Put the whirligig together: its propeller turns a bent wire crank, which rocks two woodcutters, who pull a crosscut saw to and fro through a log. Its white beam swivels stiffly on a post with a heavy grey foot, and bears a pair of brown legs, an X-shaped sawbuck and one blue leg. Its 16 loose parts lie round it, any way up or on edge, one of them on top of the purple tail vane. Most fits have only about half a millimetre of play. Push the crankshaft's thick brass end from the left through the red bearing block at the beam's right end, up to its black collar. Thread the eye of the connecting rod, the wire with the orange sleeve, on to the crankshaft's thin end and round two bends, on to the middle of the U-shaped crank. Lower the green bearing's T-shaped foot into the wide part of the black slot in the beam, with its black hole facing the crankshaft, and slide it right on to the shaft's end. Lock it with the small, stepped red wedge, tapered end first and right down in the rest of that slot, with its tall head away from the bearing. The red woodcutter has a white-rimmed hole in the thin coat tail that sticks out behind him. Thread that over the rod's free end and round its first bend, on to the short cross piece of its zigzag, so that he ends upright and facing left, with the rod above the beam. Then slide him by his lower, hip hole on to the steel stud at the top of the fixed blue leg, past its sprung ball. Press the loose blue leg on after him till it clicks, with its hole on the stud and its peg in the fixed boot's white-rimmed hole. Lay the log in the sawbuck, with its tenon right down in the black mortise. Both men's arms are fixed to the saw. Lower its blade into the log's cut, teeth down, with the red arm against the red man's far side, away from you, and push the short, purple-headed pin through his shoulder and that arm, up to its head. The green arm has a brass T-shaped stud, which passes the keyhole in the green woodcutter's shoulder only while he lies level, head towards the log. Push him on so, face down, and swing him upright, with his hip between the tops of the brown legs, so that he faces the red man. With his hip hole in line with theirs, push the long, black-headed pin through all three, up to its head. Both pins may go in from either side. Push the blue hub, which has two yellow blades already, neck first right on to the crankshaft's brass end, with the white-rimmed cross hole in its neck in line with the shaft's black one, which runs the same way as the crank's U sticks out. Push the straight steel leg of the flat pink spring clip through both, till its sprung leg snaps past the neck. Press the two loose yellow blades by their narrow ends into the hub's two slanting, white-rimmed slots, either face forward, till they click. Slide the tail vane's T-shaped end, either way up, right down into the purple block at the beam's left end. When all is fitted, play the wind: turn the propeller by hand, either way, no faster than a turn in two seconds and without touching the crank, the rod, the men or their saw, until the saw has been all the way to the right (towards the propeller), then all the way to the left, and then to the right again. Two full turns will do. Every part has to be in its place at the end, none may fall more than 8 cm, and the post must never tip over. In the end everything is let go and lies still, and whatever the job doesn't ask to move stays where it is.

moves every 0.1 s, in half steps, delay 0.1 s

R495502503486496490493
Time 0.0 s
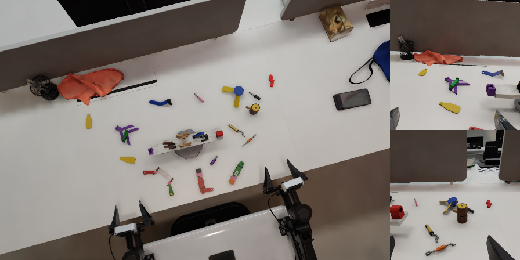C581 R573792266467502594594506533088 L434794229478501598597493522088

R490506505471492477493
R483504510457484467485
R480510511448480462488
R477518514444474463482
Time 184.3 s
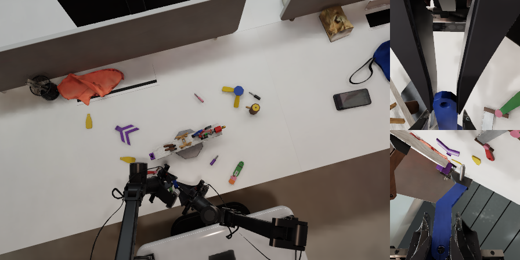C581 R477802246423523559457550425017 L475808249566574512459549423030

L500500500500500500470
L500498500501502498482
L500498500501500498483
L501498498501502498483
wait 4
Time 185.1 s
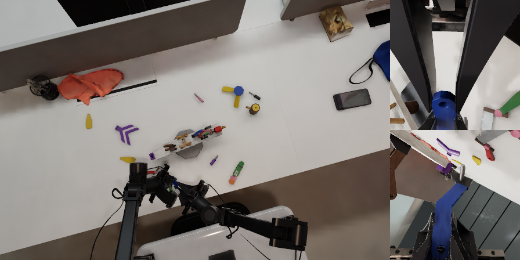C581 R477802246423523559457550425017 L475808249566574512459549423017

R500500500500500500514
R502500501500500500512
R502500501500500500510
hold
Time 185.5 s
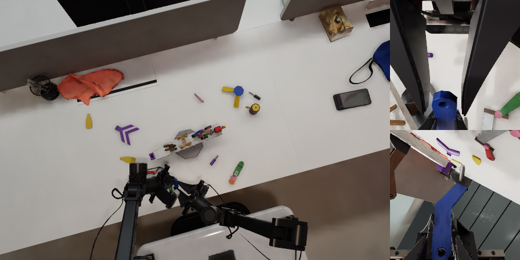C581 R477802246423523559457550425028 L476808249567573512459550424017

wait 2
R513498491
R523494486
R522490481
R518494487
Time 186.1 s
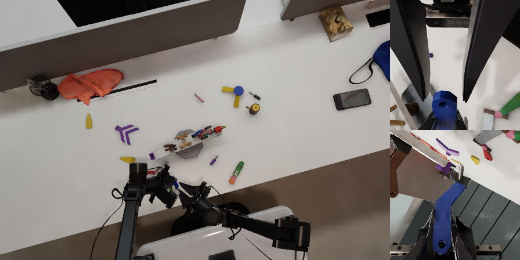C581 R480801244422523559457550424028 L476808249567573511459550424017

R515498490
R515498492
R513498491
R513500489
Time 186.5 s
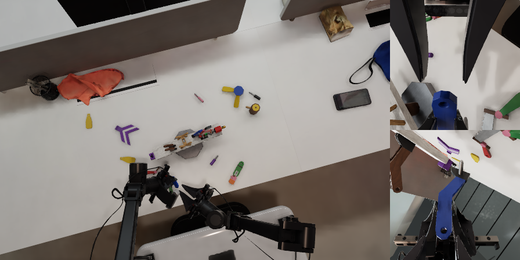C581 R483800242422522559457550425028 L476808249567573512459550424017

R515500490
R512500493
R507500496
R504502499
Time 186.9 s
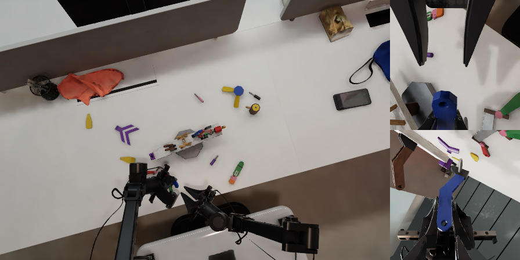C581 R484799241422522559457550425028 L476808249567573512459550424017

R502504499
R502504499
R502504499
hold
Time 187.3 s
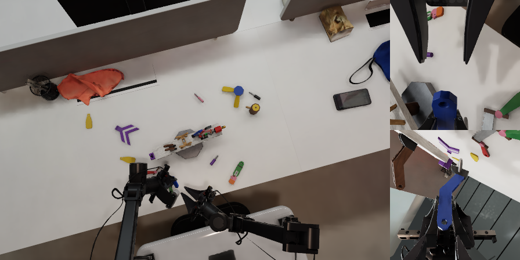C581 R485799241423523559457550425028 L476808249567573512459550424017

hold
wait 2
R517494513509496492500
R535488524519492485500
R562482538535486473500 L513514489495492509490
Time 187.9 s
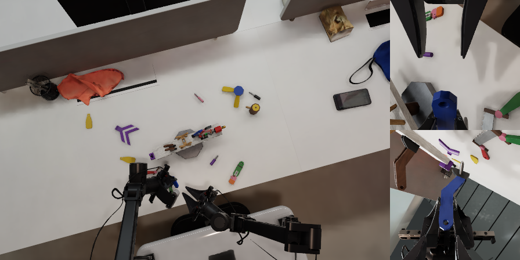C581 R488798243423523559460554426028 L476808249567573512459550424017

R583482543547482466500 L526526476491486518490
R597486540560476459500 L539540459487470530490
R600490535568472453500 L543548452489456538490
R581492538573472450500 L534546474495440540490
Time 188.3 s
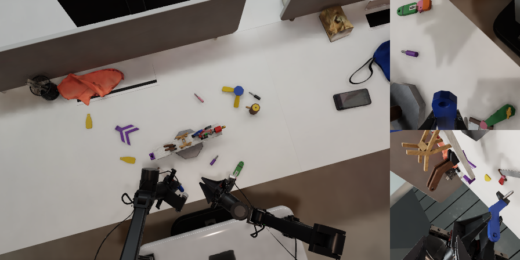C581 R507795252422522558483582446028 L482815241551585514462537415017

R559494540574472452500 L522538502502426536490
R547494540576472453500 L511524543510418530490
R545488540577472456500 L506514566518414526490
R546484536579474456500 L509502577526414518490
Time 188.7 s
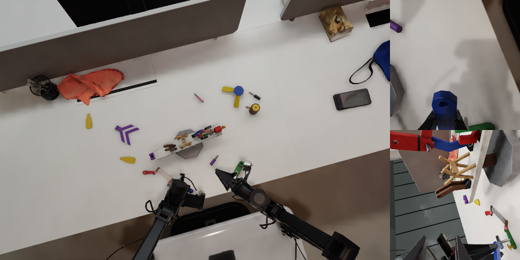C581 R518793261420519556514598487028 L486821244520592533495535406017

R548484530579476458500 L514494575534416512490
R549484524581476459500 L524482567543420504490
R550482521581478459500 L526476562548422499490
R550480514581480459500 L531468552555428491490
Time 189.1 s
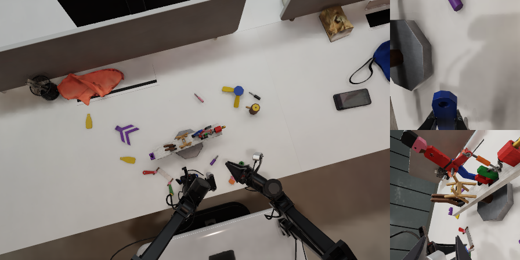C581 R529790267418515555538586534028 L492820256493583556534555424017

R551482510582480459500 L535462545560430488490
R553488505581482459500 L541456539564436481490
R552486500581482459500 L543452533567440476490
R549482495580484460500 L532446549569446470490
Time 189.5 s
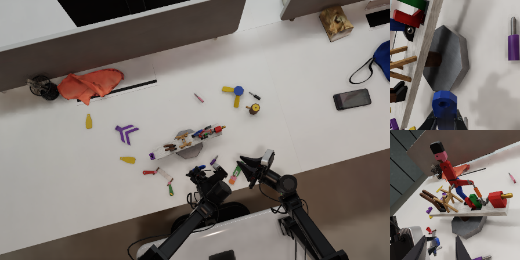C581 R540787269416509553551548571028 L501815263474561575562570465017

R548488491577484462500 L525442565572450467490
R536494490561488470500 L508444573566454465490
R526494489548490476500 L499450570559458467490
R510494493527492487500 L490458555547466474490
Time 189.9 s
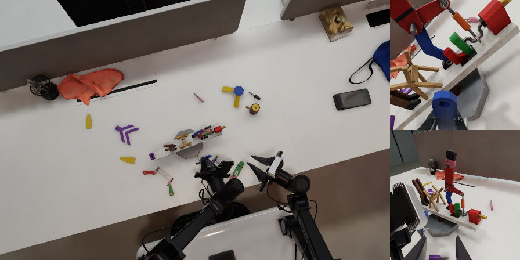C581 R548786269415506552552508585028 L506808276463537585580560509017

R502496494512494493500 L488466540539472480490
L488472528531480486490
L490478522526484489490
L488484520516488494490
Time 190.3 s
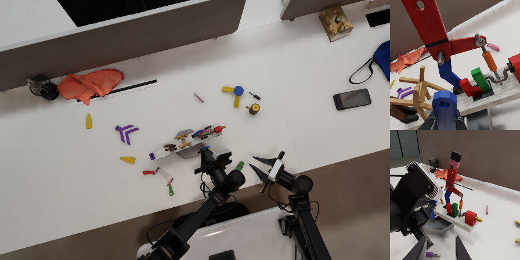C581 R548786268414506551551502586028 L505805283456525586583547529017

L486488519511492499490
L484490518508494502490
L487492517508496502490
L489496518507498504490
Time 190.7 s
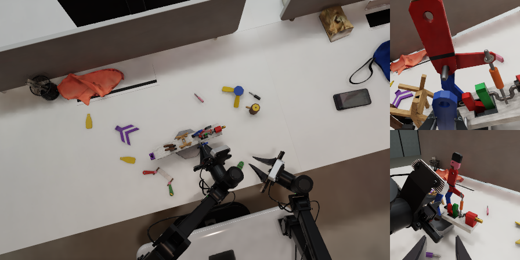C581 R548786268413506550550501587028 L503804287454522586583544533017

L489496518505498504490
L492496512
L496494505
L499492502
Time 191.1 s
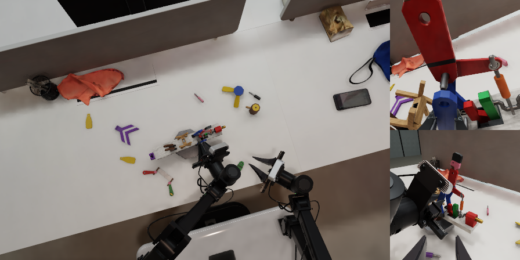C581 R548786268413506550550501587028 L502804289454521586582546534017

L500492500
L498494499
L498492499
L499492502
L498494499
L498494499
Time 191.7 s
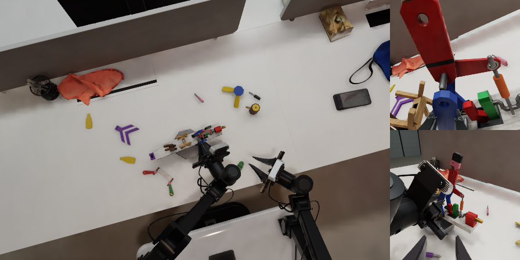C581 R548786268413506550550501587028 L502804289454520586582546533017

L498494501
L498496501
hold
hold
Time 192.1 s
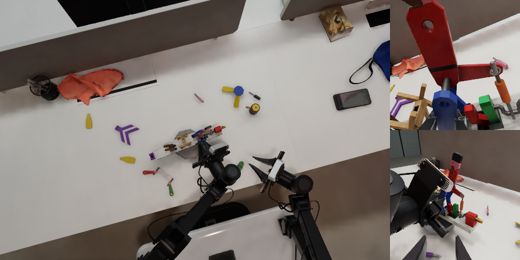C581 R548786268413506550550501587028 L502803289453519586582544535017

hold
hold
hold
L498502499
L498502501
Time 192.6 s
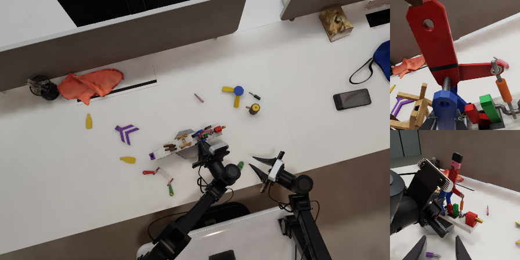C581 R548786268413506550550501587028 L502804289453520586582545535017

L498504501
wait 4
L499500502498498499490
L499500504
hold
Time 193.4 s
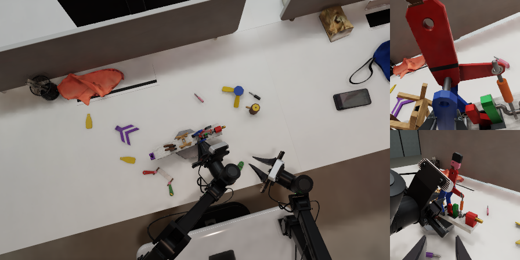C581 R548786268413506550550501587028 L501803290453520586582545535017

L499504502
hold
hold
hold
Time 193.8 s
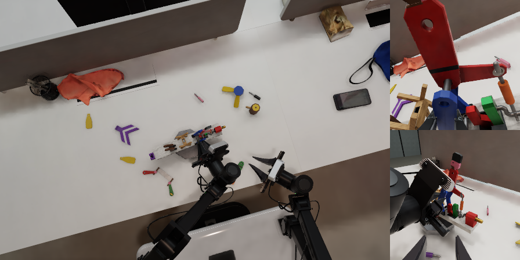C581 R548786268413506550550501587028 L501804290452520585582546535017

hold
hold
L499500502
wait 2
L499500502
hold
L499500504
hold
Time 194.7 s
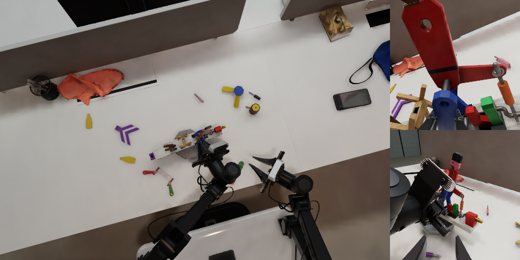C581 R548786268413506550550501587028 L501804290452520585582545535017

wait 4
L499500502
L499500504
L499500504
L501500504
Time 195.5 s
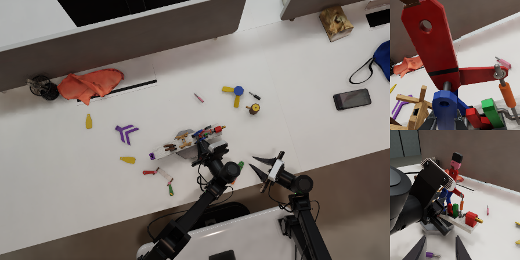C581 R548786268413506550550501587028 L501804291452520585582546535017

hold
L499500504
hold
hold
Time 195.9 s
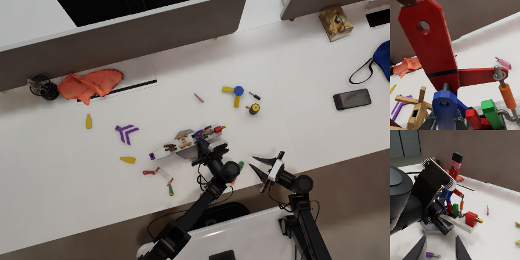C581 R548786268413506550550501587028 L501804291452520585582546535017

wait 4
L500500500
hold
hold
L500500500502502501490
hold
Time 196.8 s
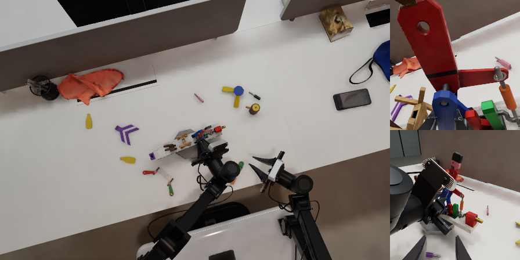C581 R548786268413506550550501587028 L501804291452520585582546535017

L501500498
hold
L501500498502500501490
hold
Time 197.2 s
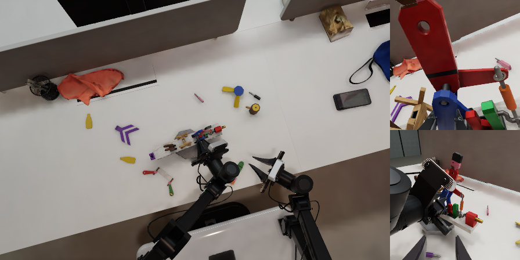C581 R548786268413506550550501587028 L501804291452519586582546535017

L500500500
hold
L499500502
L497500503
L496500505
L496500505
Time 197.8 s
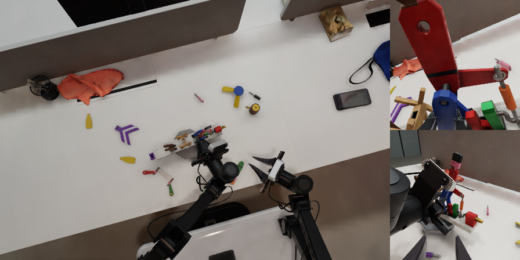C581 R548786268413506550550501587028 L501804291453519586582546535017

L496500507
L496500507
L495500509
L495500509
L495500511
L495500511502500501490
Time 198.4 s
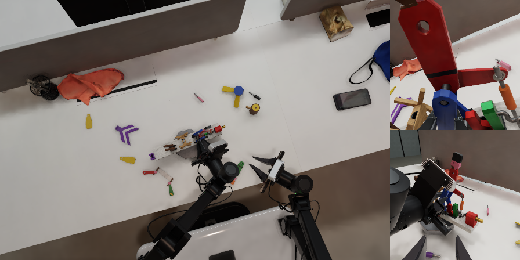C581 R548786268413506550550501587028 L501804291453519586582546535017

L495500511
L495500511
L495500511
L495500511
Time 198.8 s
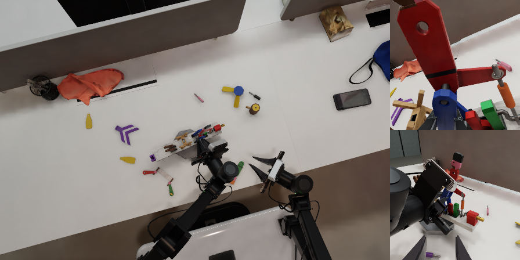C581 R548786268413506550550501587028 L500804292453518586581547535017

L495500509
L495500509
L495500509
L495500509
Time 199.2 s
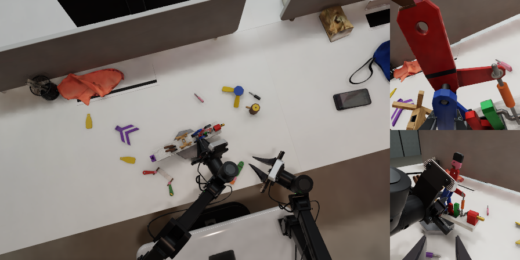C581 R548786268413506550550501587028 L500804292453518586581547535017

L496500507
L495500505
L495500505
L495500503
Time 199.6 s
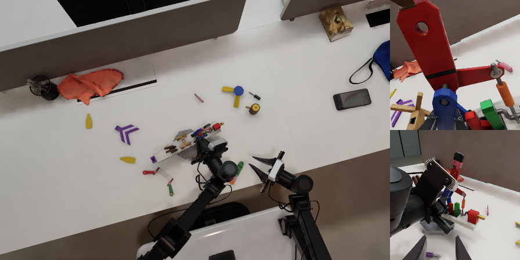C581 R548786268413506550550501587028 L500804293453518586581547535017

hold
hold
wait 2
L500502500502498499490
L501502498
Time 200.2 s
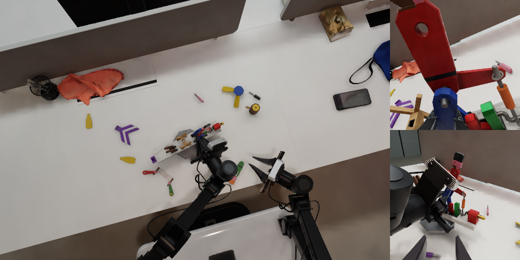C581 R548786268413506550550501587028 L500804293453518586582546535017

L501500498501496498490
hold
L501502496
L501500496500496500490
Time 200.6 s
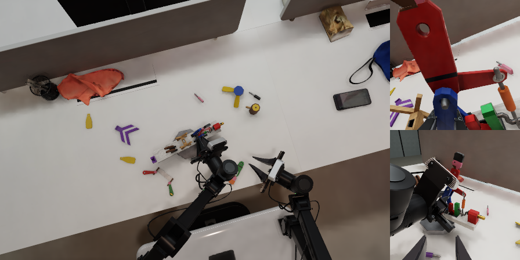C581 R548786268413506550550501587028 L500804294452518586582545536017

L501500496
L502500494
L502500494
L501500496499496502490
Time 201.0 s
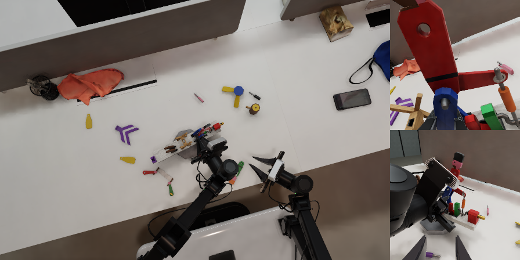C581 R548786268413506550550501587028 L500804294451518585581545537017

L502500494
L502500494499496502490
L502500494
L499500496
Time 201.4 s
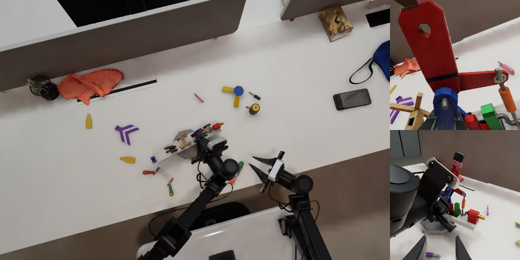C581 R548786268413506550550501587028 L500804293450518585581544538017

L499500496499494502490
L499500496
L499500496
L499500496
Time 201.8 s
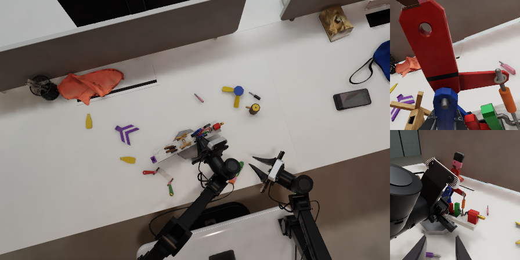C581 R548786268413506550550501587028 L500804293448518584581544540017

L499500498499496502490
hold
hold
hold
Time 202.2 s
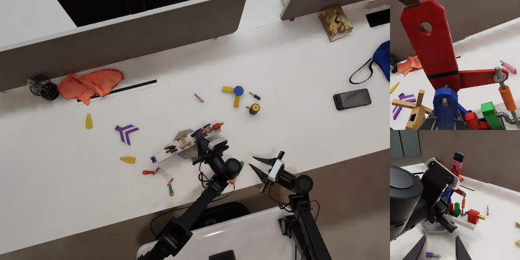C581 R548786268413506550550501587028 L500804293447518583580544541017

L500500500498498499490
hold
L500500500501498498490
L502500501
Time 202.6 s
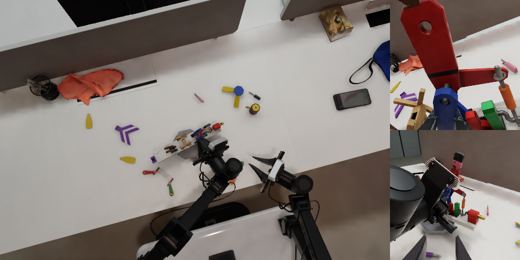C581 R548786268413506550550501587028 L500804292447518582579545541017

L502500499501498498490
hold
L501500498500498500490
hold
